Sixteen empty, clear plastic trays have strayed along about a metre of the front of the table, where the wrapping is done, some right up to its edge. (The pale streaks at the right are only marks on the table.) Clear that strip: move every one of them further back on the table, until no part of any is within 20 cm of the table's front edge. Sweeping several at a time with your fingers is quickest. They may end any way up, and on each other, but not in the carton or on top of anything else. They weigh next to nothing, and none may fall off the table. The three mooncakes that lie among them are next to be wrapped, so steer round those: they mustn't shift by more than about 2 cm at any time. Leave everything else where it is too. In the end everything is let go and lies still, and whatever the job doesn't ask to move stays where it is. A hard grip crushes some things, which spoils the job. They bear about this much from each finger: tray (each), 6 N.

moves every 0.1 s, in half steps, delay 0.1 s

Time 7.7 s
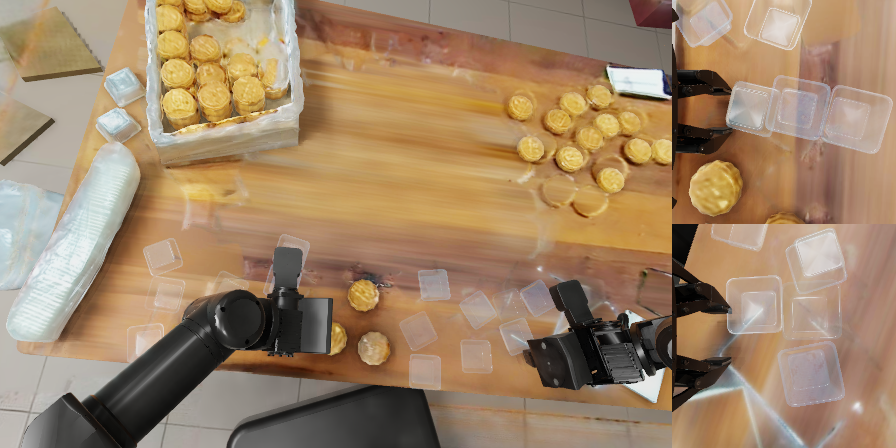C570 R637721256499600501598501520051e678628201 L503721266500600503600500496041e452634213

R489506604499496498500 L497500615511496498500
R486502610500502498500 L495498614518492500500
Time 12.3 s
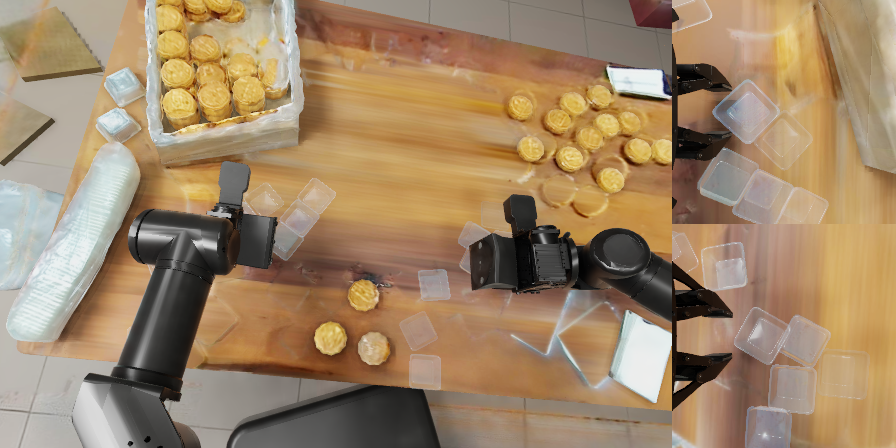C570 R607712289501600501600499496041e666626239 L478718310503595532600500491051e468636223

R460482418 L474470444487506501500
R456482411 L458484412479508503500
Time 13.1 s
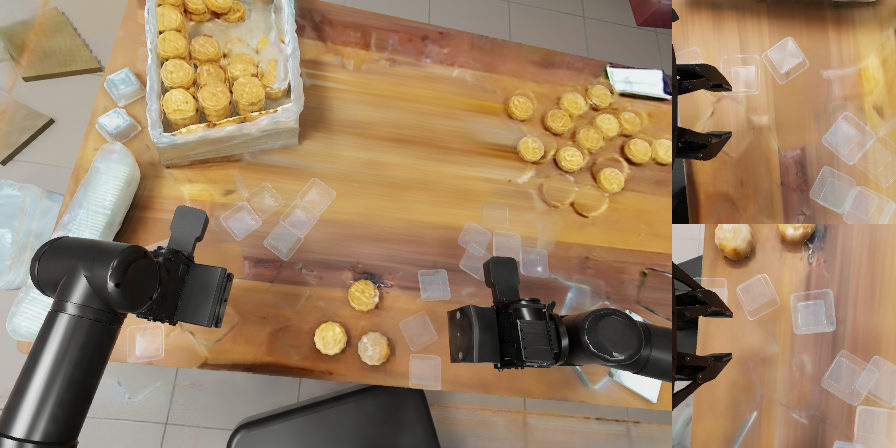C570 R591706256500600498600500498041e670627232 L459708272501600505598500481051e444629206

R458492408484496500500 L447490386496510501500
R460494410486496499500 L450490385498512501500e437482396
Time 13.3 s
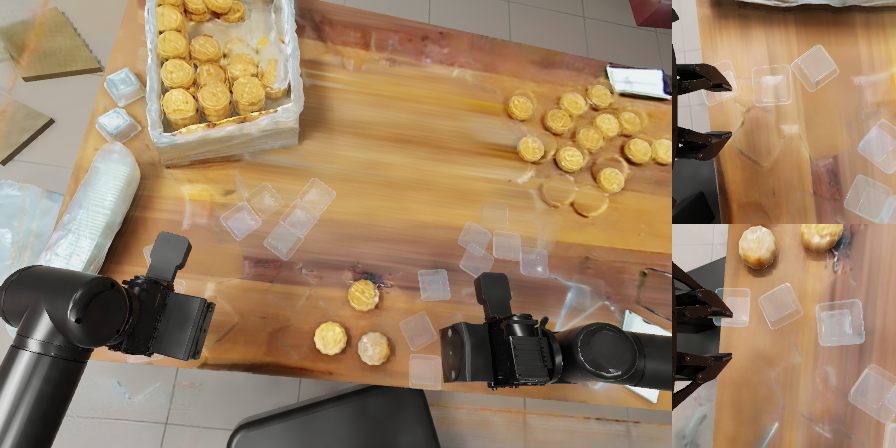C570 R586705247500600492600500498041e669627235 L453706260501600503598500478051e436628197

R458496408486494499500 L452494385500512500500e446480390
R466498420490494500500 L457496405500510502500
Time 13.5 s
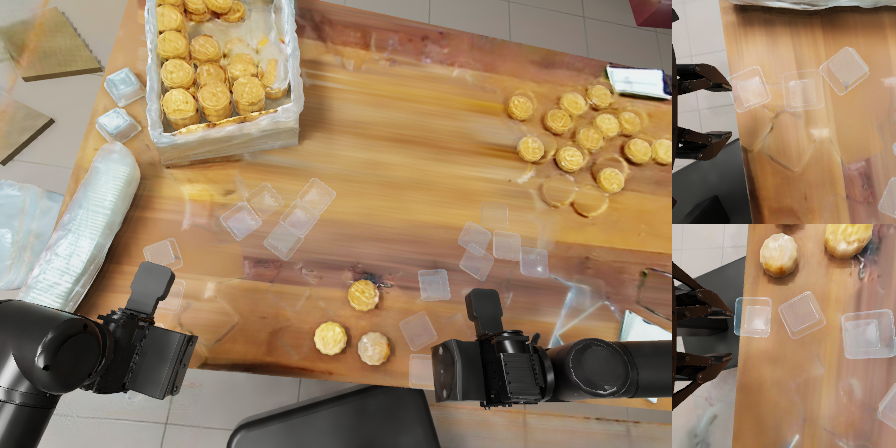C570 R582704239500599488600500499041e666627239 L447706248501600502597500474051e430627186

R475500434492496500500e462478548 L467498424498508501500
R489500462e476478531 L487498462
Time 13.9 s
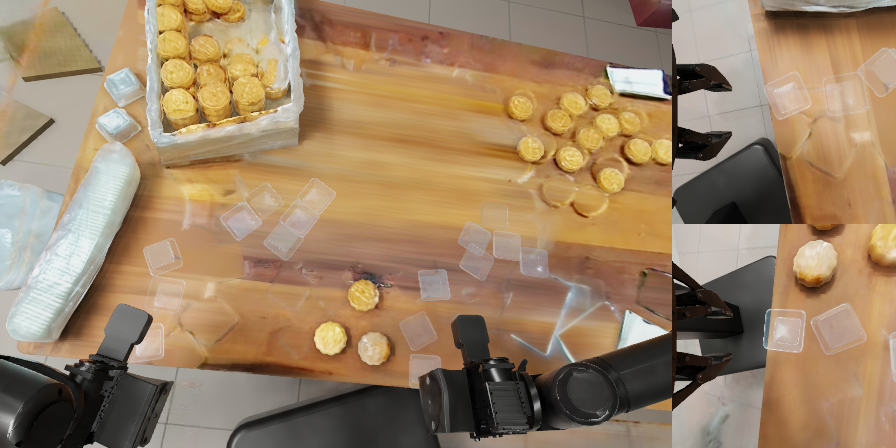C570 R577704228500599483600500501041e660625247 L441705235500600501595500470051e425627173

hold
hold
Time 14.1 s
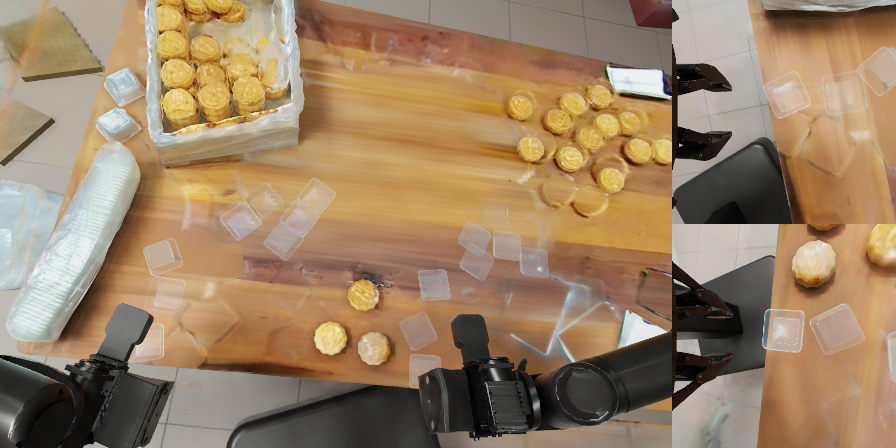C570 R577704228501599483600500501041e660625247 L441705236501600502595500470051e425627173

hold
R491532494502504500500 L507532506502492500500
R481562491502510500500 L514564512502484499500
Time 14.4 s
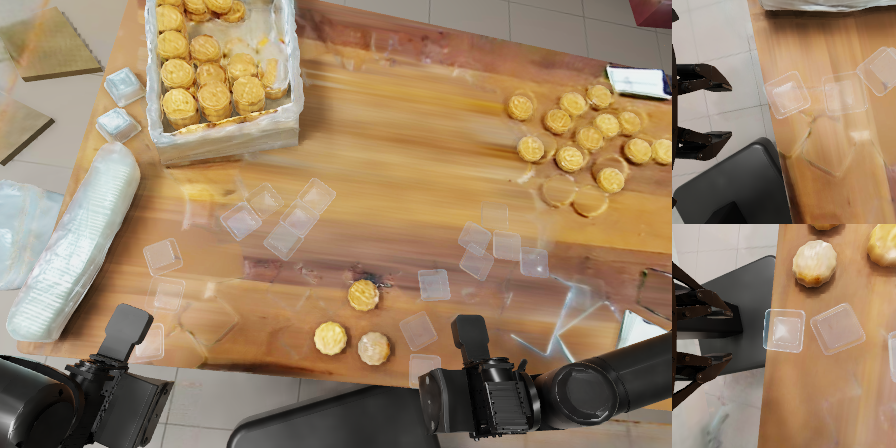C570 R577705229500599484600500500041e659625248 L442706236500600503596500471051e425627173

R494576484497506497500 L508580500499488498500
R502578490 L501578496
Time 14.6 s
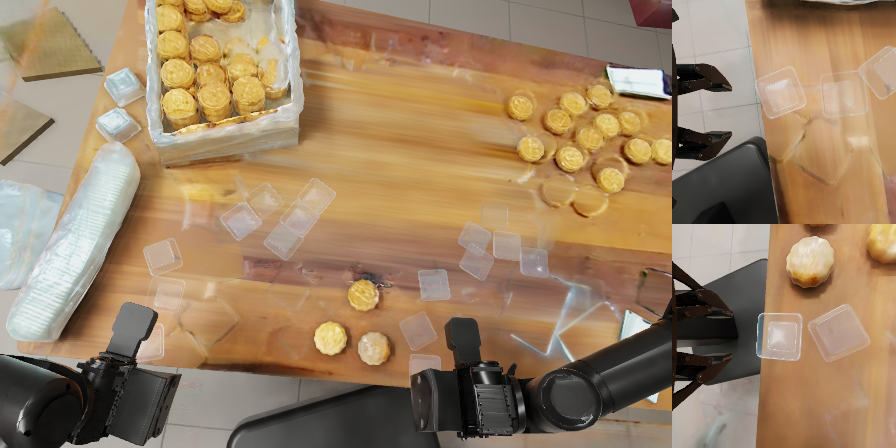C570 R574712228498599485600501497041e655626252 L443713237501600504597500476051e426630174

R507552514500500498500 L504550517498496500500e508506525
R510528537505500497500 L511524538498494500500e514494545
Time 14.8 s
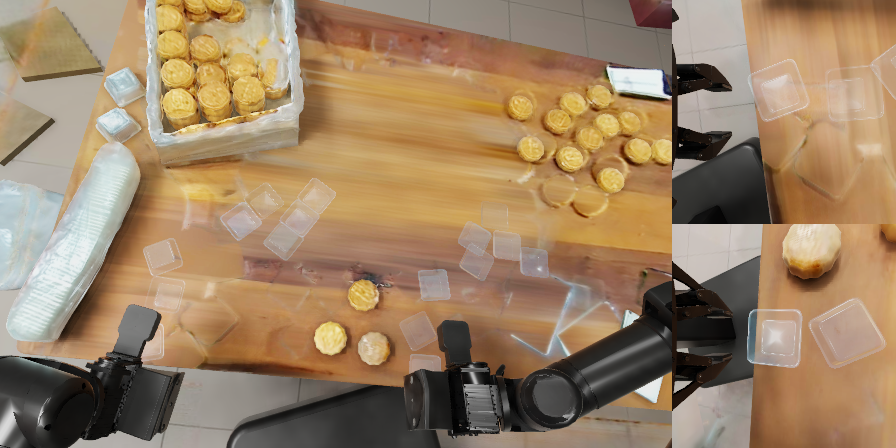C570 R574719228499599484600501497041e652628255 L444720238501600503597500477051e426632175

R505512573513502499500 L510504570502498500500
R504506596516502500500 L510502585
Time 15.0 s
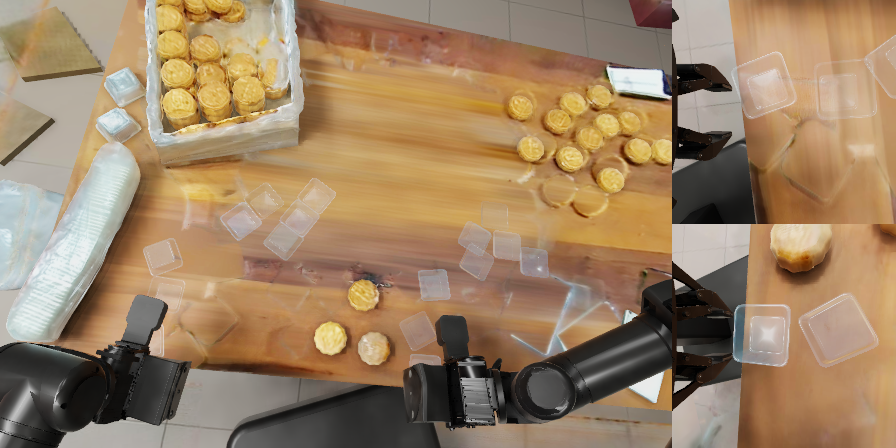C570 R575721232500599486600500497041e652628255 L445722243502600503598499478051e428631181

R502502610520502501500 L516500596501520502500
R503500616521502499500 L515500600501538502500
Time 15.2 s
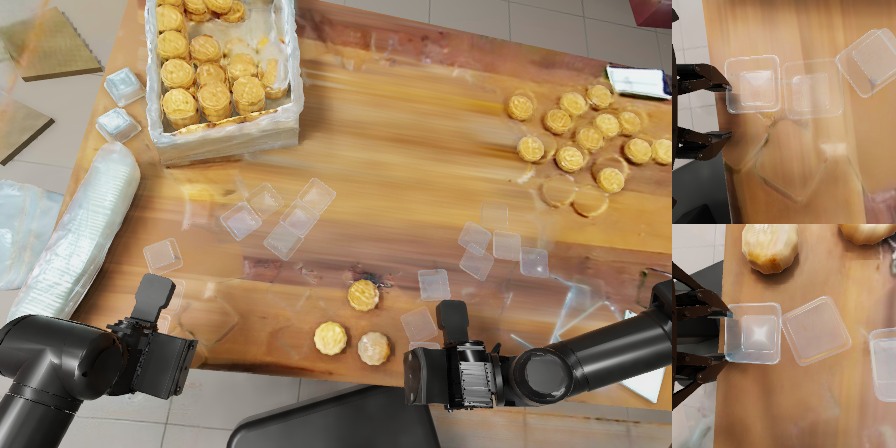C570 R576722242500600492600500497041e653627254 L447722253502600503597499474051e432631189

R503498616515502499500 L526496599504514501500
R502498618508502500500 L530498596504488499500
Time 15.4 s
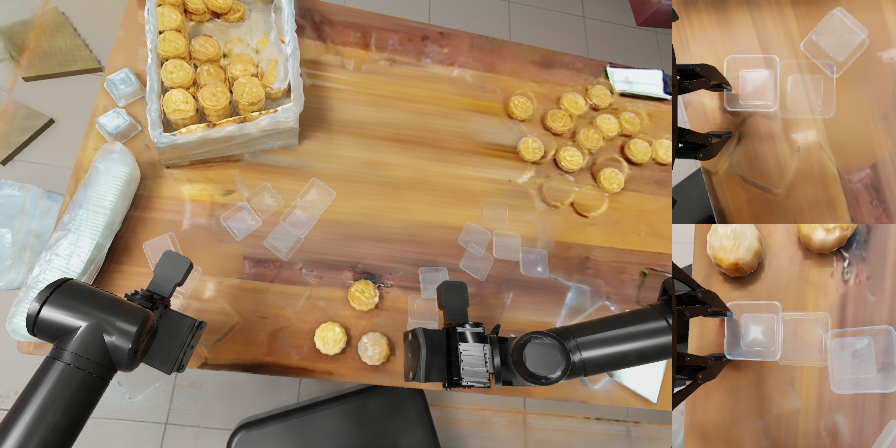C570 R576722252500600498600500497041e653625254 L450722263502600504593500463051e438631198

R502498620 L527500599512494495500e555496561
R502496620 L529498602518508494500
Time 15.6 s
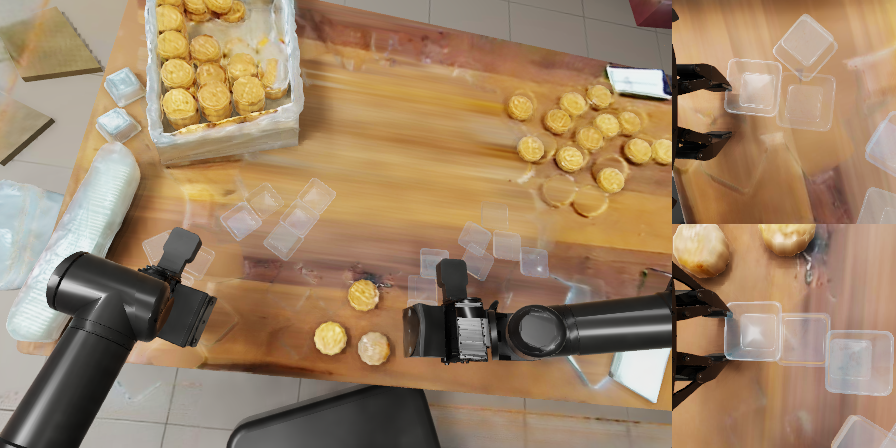C570 R576722263500600499600500497041e652624255 L454722274503600507594499466051e444631206

R504496620 L522496596519494498500
R504496620 L532498596519478496500
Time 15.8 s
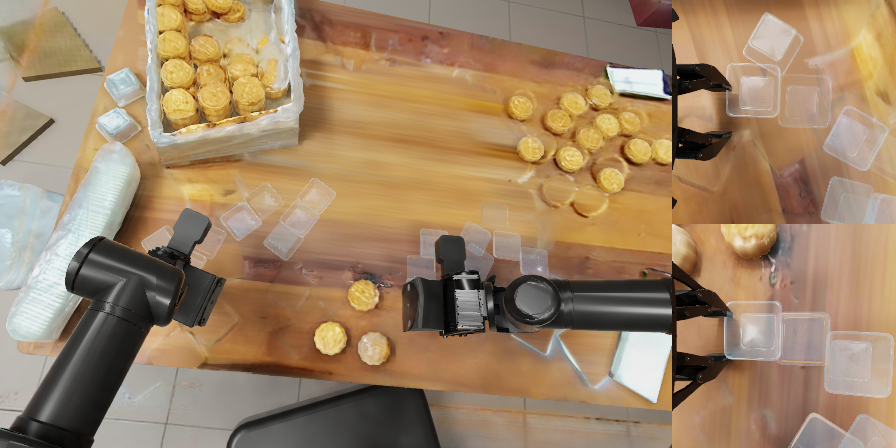C570 R577722275500600499600500497041e649622257 L457721284505599513593500464051e449631210

R505496606504502499500 L531500600521490491500
R505498592 L523498602521508491500
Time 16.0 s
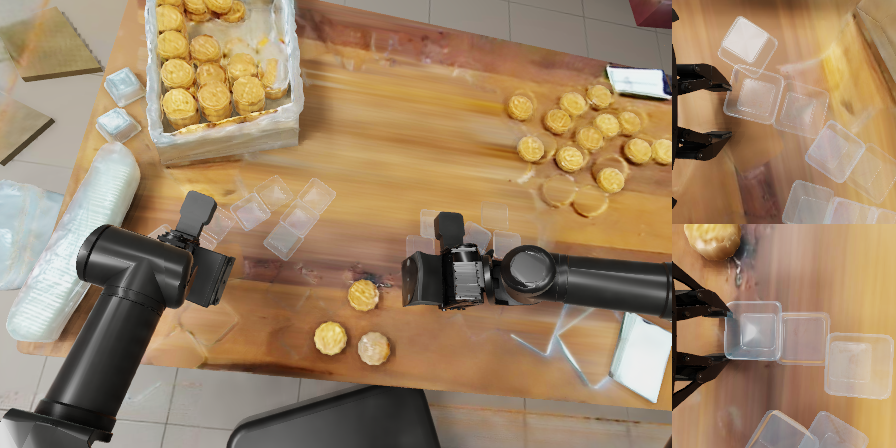C570 R577722286500600500600500497041e646621259 L462721295507597521595500469051e454632215

R501462546 L514500588520512495500
R500426508 L515504574517510496500
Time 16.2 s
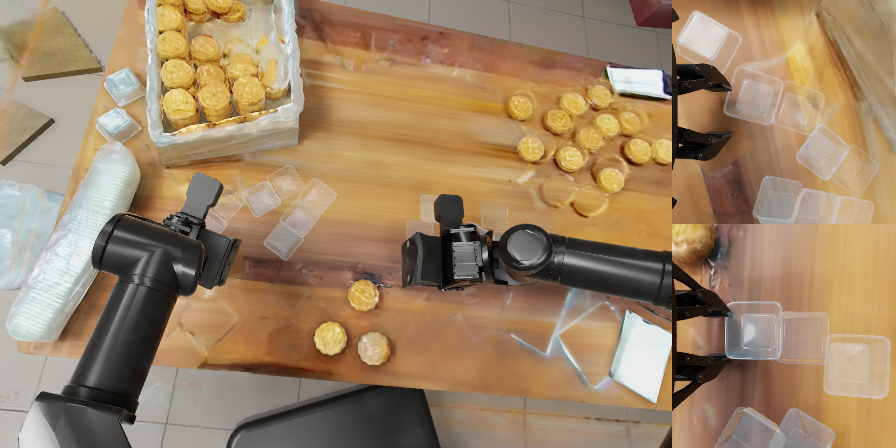C570 R578721293501600501600499496041e644620260 L465720305512595529594499465051e460633218

R514414477505496503506 L501470531509504498500
R533420459507492504506 L491432496
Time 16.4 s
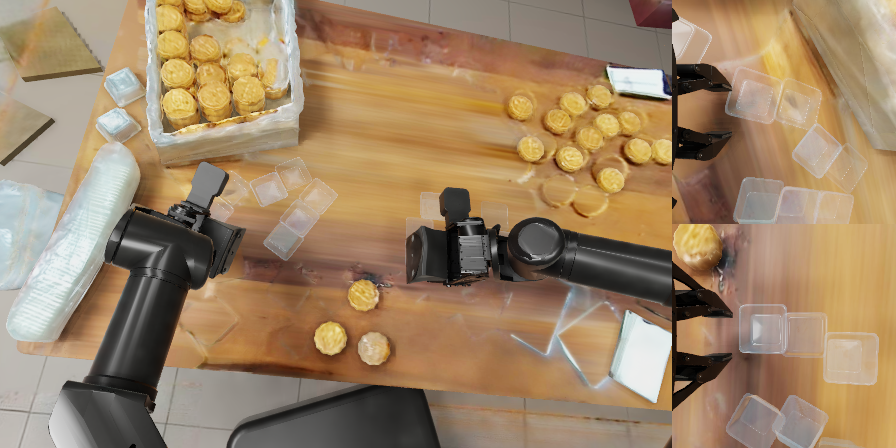C570 R578713292501600501600499496042e647618258 L467720311514593533592499462051e463634220

R553414433510492502516 L477434478497496503500
R565404419512490503513 L477462468493494504500e469488482
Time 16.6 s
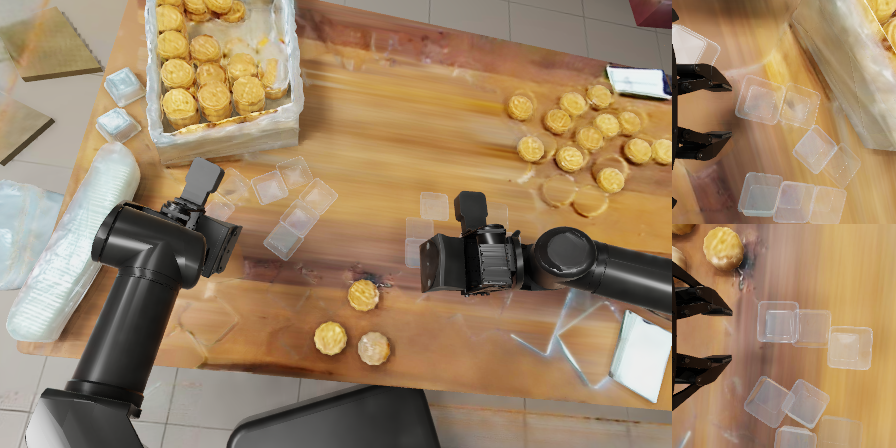C570 R583705287501600504600499499048e655619251 L465713310513594533593500463051e460631219

R567410411511488505521 L466478446489492503500e461496474
R565418417513488505515 L458474436487488501500
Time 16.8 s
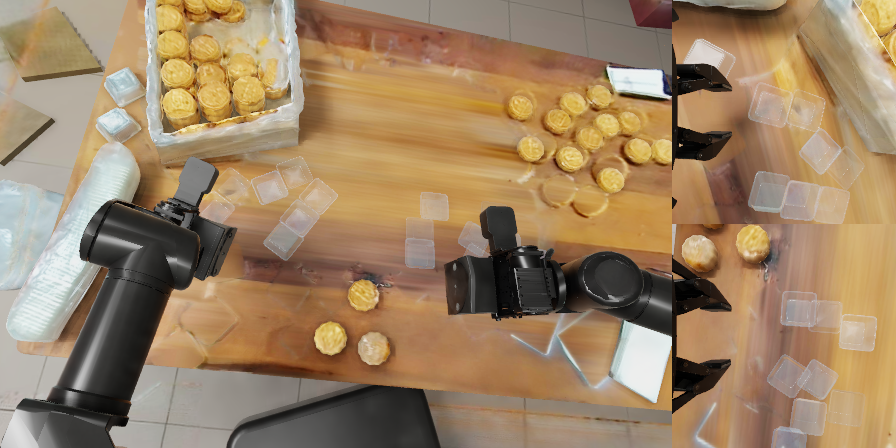C570 R591696277501600506600498504059e666623239 L462710305510595529594501465051e457629217

R567436417513490505522 L453474431487488503494
R567448417511490505515 L454474433489490503494
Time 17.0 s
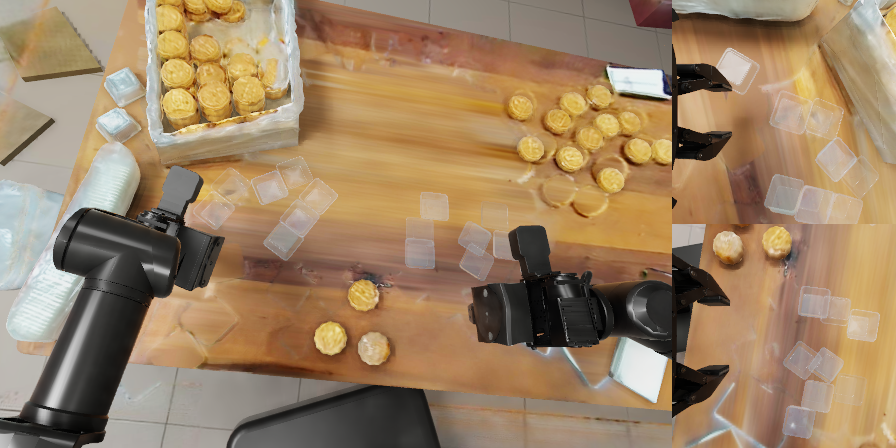C570 R598688268500599511600499508072e673630225 L457708298508597525595500470050e452628213

R572468415503490503522 L450482432489490503493
R581486413499492498515 L452488433489490503500
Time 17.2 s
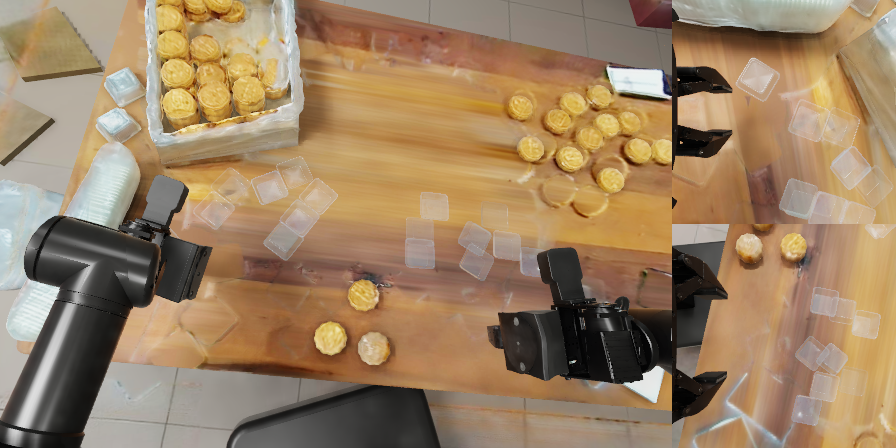C570 R605684260497599513599501513084e677634211 L451706291506598521596500473045e447626210

R569500428497494497517 L460492443491492502500
R555506443499496498510 L468496455493494502500
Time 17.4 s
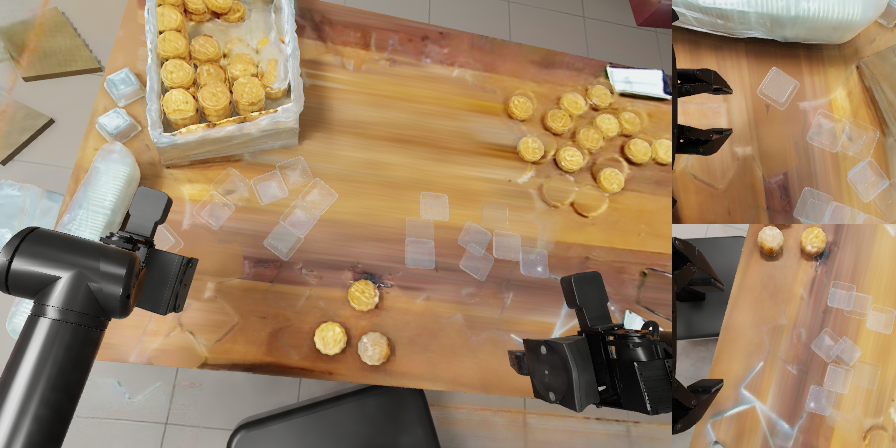C570 R614683249497599512598501517098e678634195 L446705282504599516597500478043e443625206

R530504470498498500506e498482448 L485498478
R511500490e500478484 L497498495e499488498
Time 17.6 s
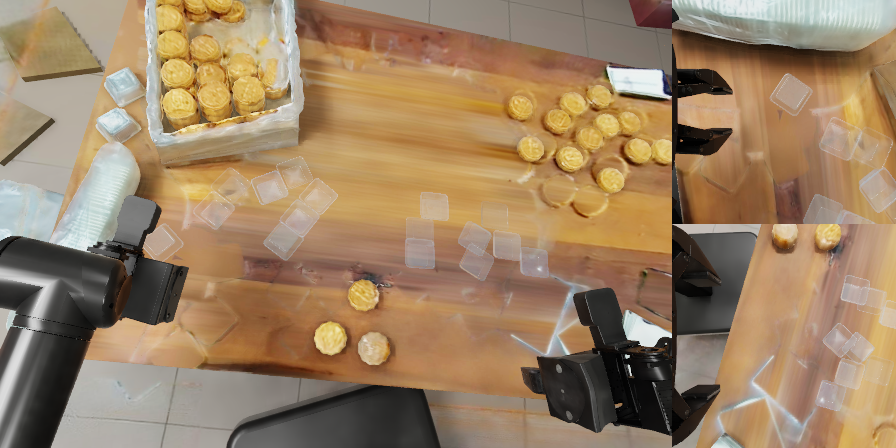C570 R616683246497599512598501518103e678633190 L444705280503599515598500479043e442625204

R506500499 Le501488502
L496498499
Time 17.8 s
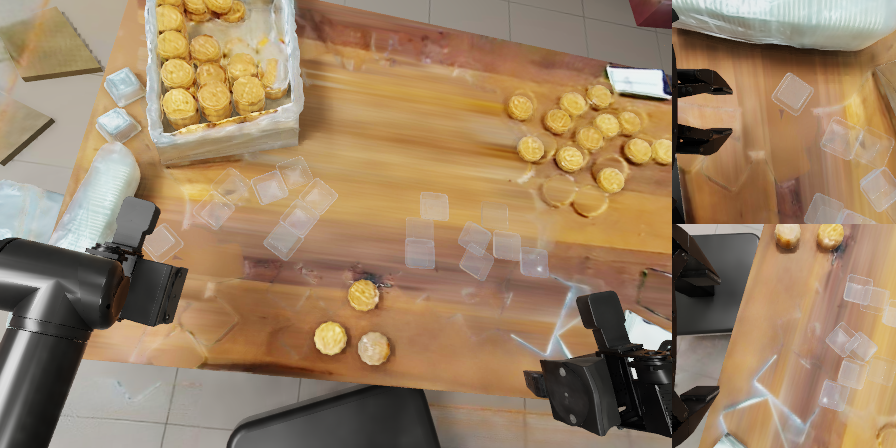C570 R617683245497599511598501518104e678632189 L444704279504599515598500479043e442624204

L498500500
hold
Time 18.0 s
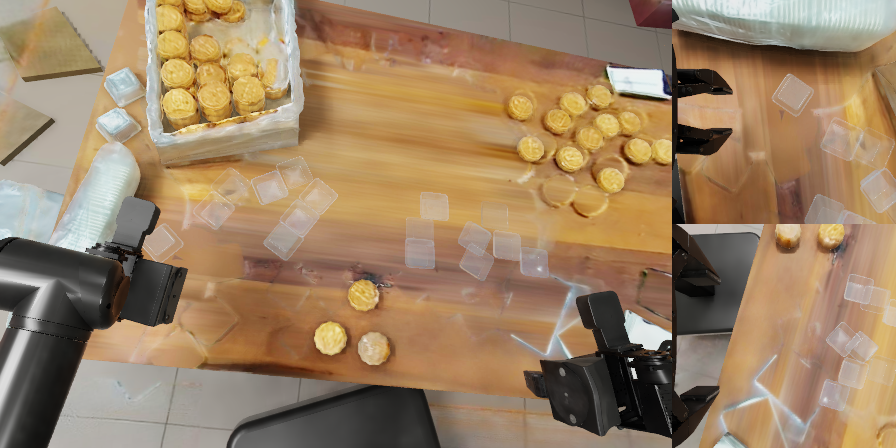C570 R617683245497599511598501518104e678631189 L444704279503599515598500479043e442624204

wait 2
L490532508502512499500
L482566516505524497500
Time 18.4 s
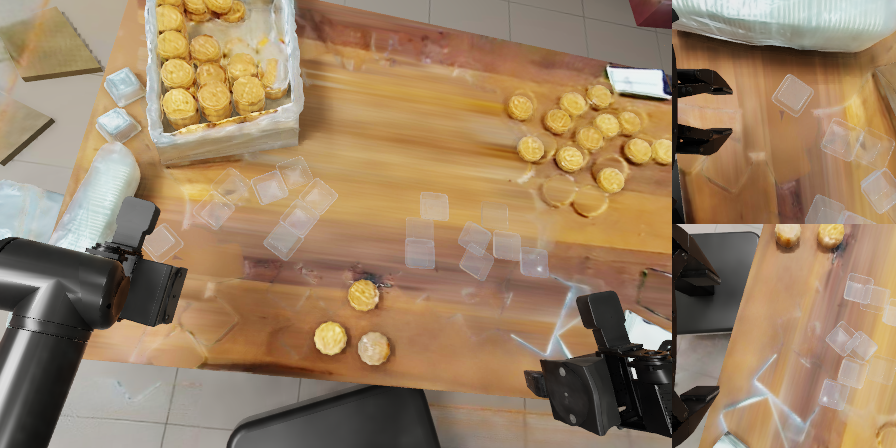C570 R617683245497599511598501518104e678631189 L443705280504599516597500477043e442624204

L487582503500516500500
L495580495
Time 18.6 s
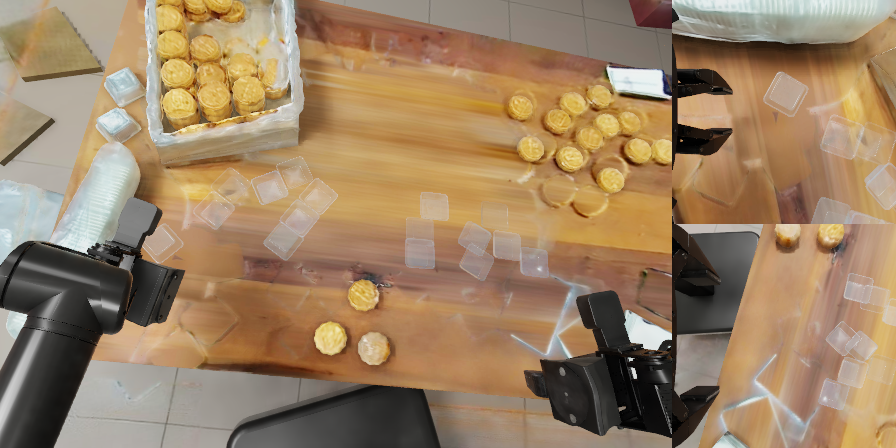C570 R617683245497599511598501518104e678631189 L442712282506598517595500469043e442626204

L507550520502504499500
L512526542507506498500
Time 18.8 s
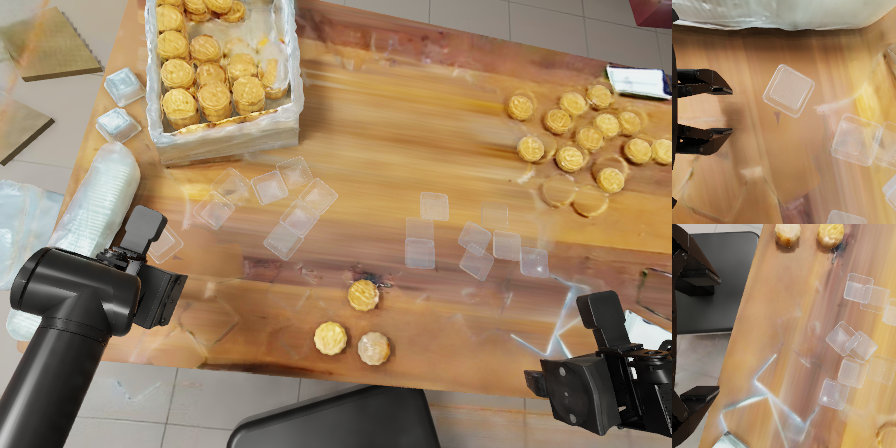C570 R617683245497599511598501518104e678631189 L442719283506598517595499468043e443630205

L524506572513508497500
L529502585515508496500
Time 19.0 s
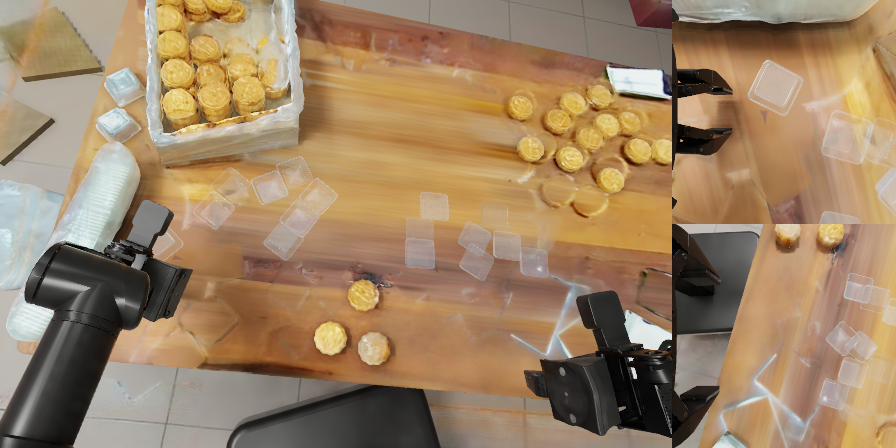C570 R617683245497599511598501518104e678631189 L444720289508598520594500465043e446631208

L530502581516502494500
L522504571514496495500
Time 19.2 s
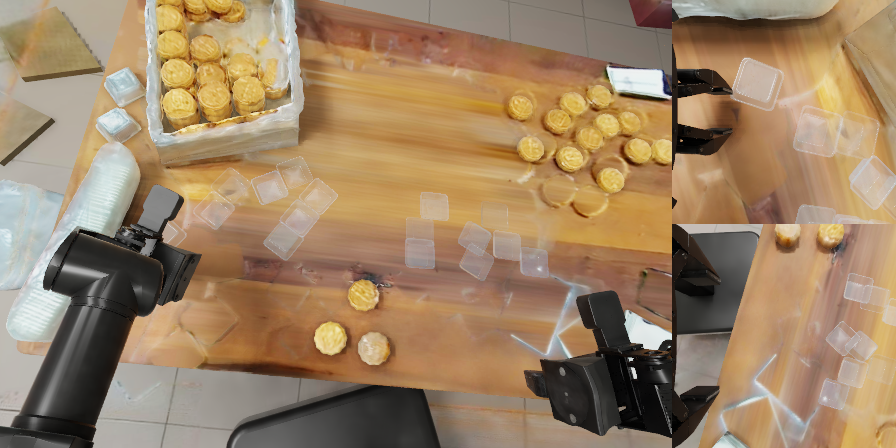C570 R617683245497599511598501518104e678631189 L448720298511596526593500462043e451633212

L507468532507496498500
L498430500
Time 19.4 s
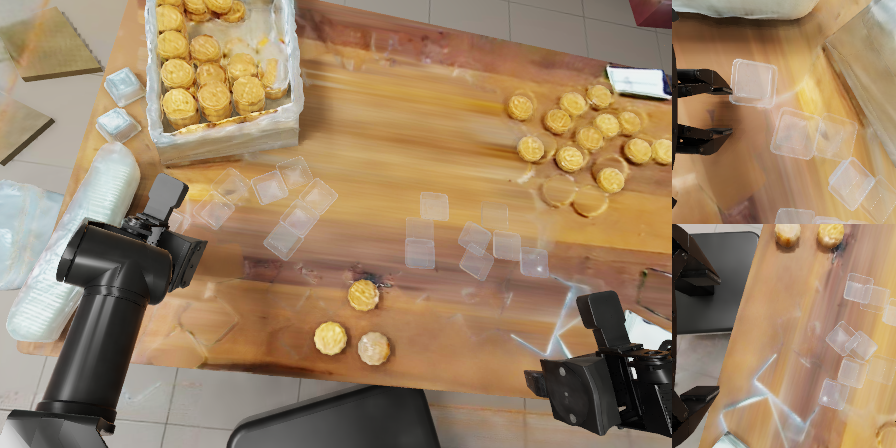C570 R617683245497599511598501518104e678631189 L450720304512595529593500463043e454633215

L510410476498494501500
L542412461491494502500e472466479
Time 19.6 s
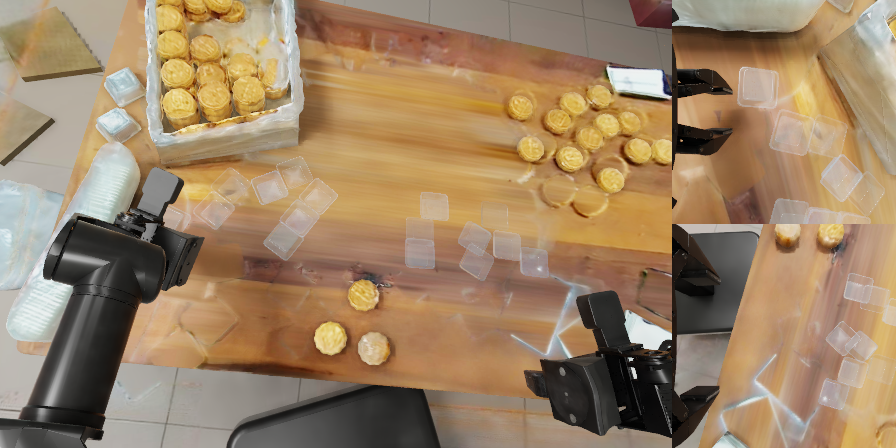C570 R617683245497599511598501518104e678631189 L449712302511595529594500466043e452630214

L572400439487494503514e479468483
L585384428485492503514
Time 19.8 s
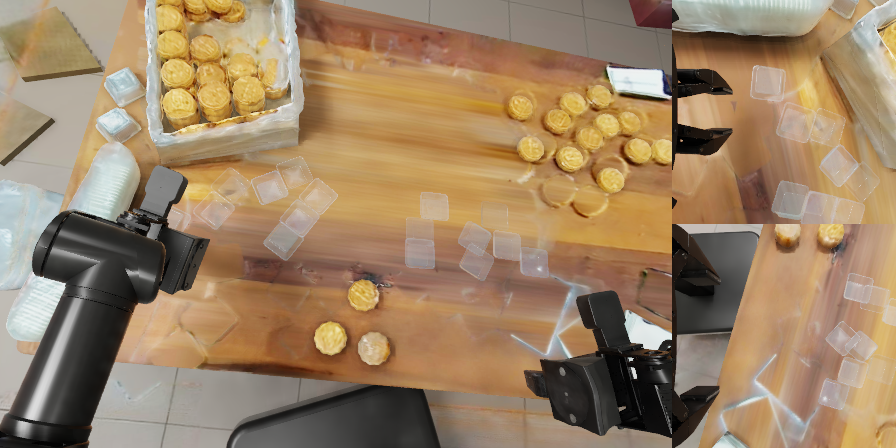C570 R617683245497599511598501518104e678631189 L454703296508597525595500469044e450626212

L585386422485492503520
L582398423485490503514
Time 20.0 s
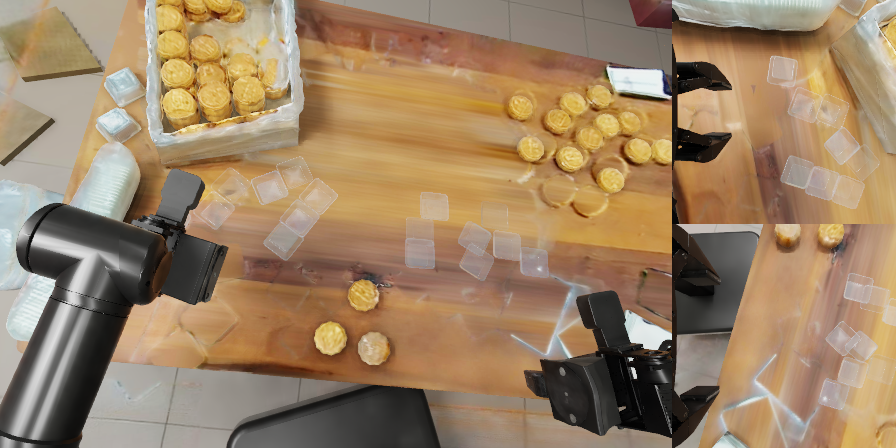C570 R617683245497599511598501518104e678631189 L462692288506598519596500472056e449623211

L581412411487488503519e483408467
L585406395489484503513e470384443
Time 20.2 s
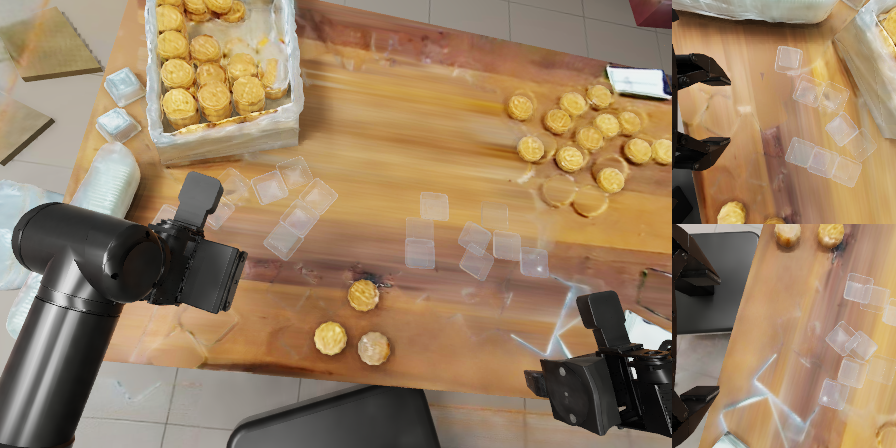C570 R617683245497599511598501518104e678631189 L470686283506598517596499474067e448618210

L591414378493482504518e460382420
L593430362493478504512e458394410
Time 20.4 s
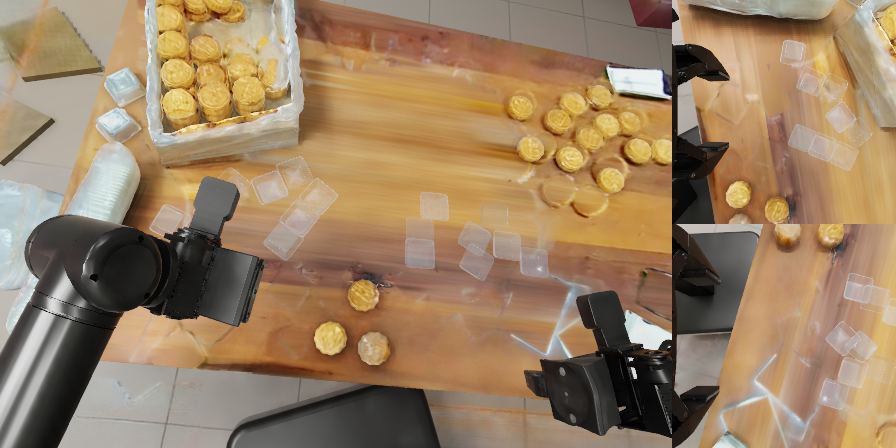C570 R617683245497599511598501518104e678631189 L477678277505598517597499477078e446610206

L591460361495480503518e463420413
L582486380499488504513
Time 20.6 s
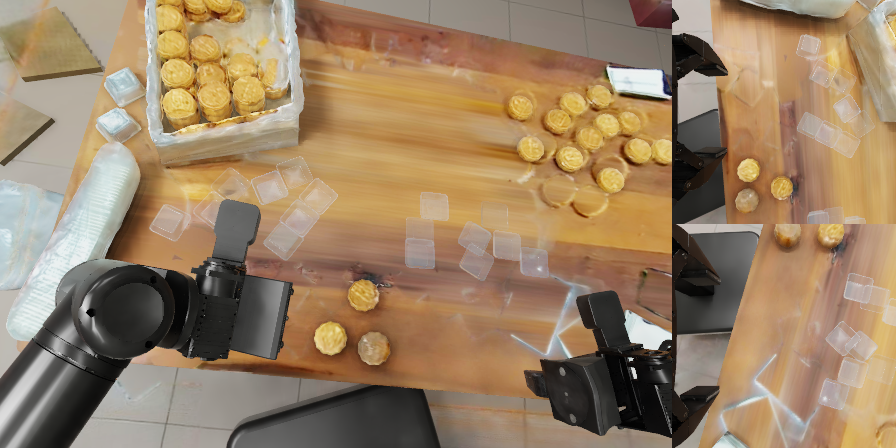C570 R617683245497599511598501518104e678631189 L487671265504599516599499486088e442601198

L564502415501494502514
L552506437502496500508
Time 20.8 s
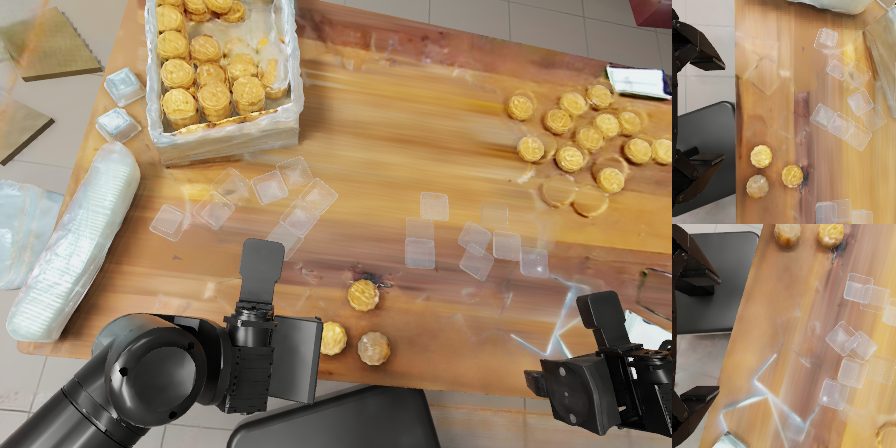C570 R617683245497599511598501518104e678631189 L495670254502599517599499490098e440597192

L527506465502496500505
L508502485
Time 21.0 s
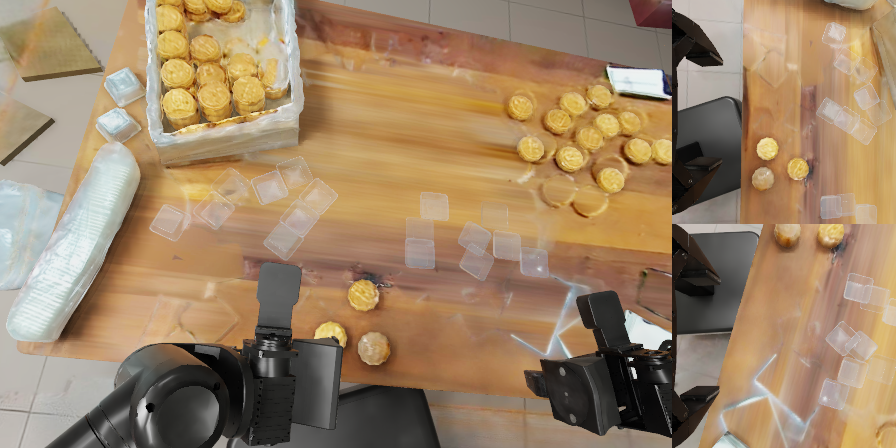C570 R617683245497599511598501518104e678631189 L499670249502598518600500492104e439596190

hold
hold
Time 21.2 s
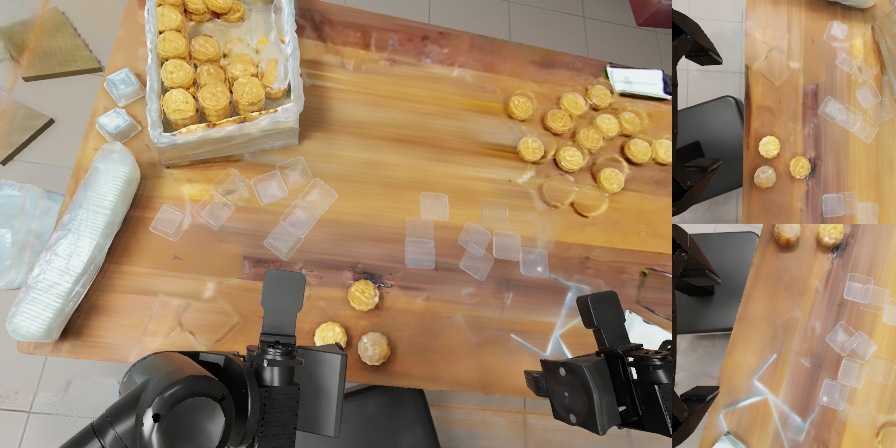C570 R617683245497599511598501518104e678631189 L500670248502598518600500492104e439596189

hold
hold
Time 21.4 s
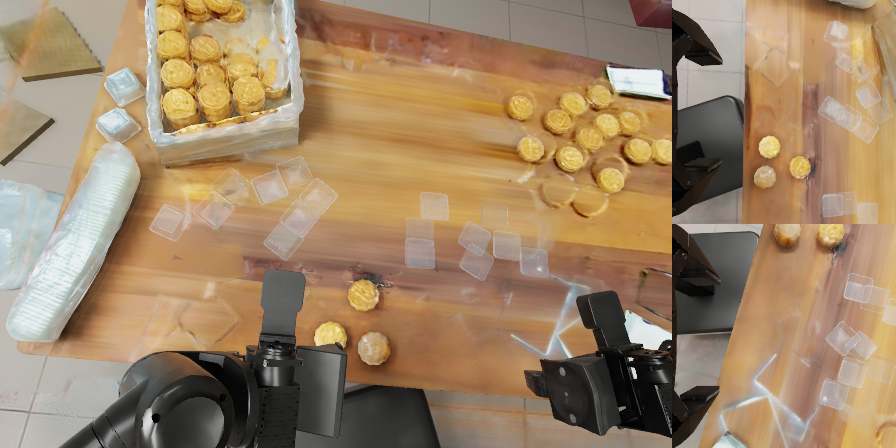C570 R617683245497599511598501518104e678631189 L500670248502598518600500492104e439596189

hold
hold
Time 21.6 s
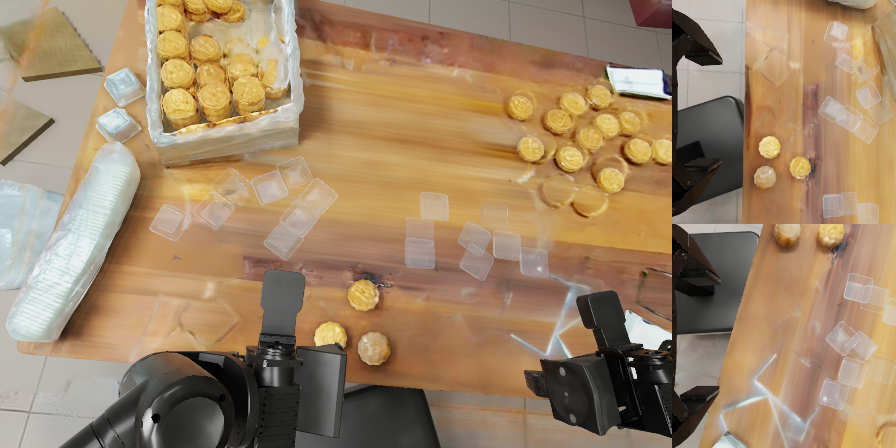C570 R617683245497599511598501518104e678631189 L500670248502598518600500492104e438596189

hold
hold
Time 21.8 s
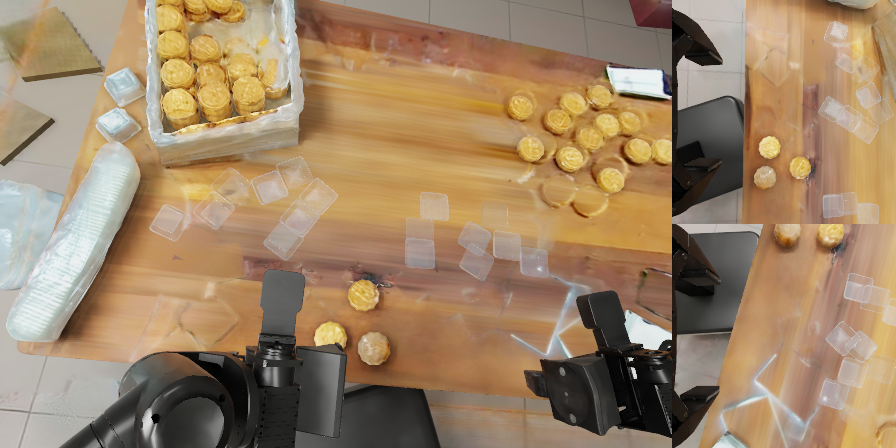C570 R617683245497599511598501518104e678631189 L500670248502598518600500492104e438596189

hold
hold
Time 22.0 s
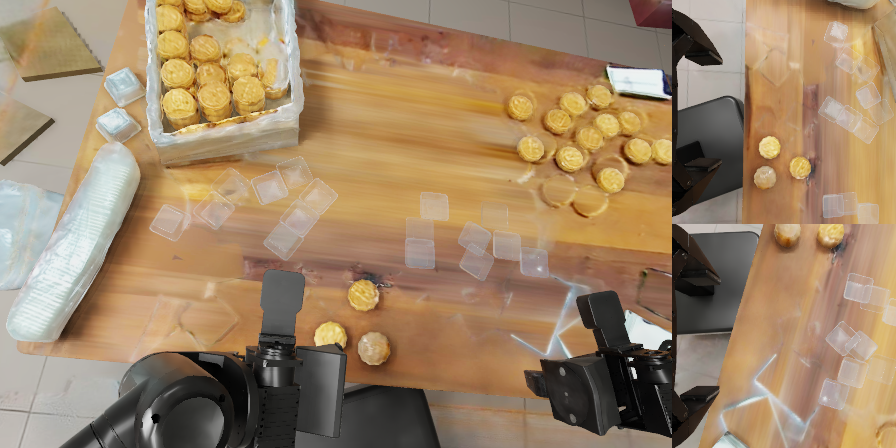C570 R617683245497599511598501518104e678631189 L500670248502598518600500492104e438596189

hold
hold
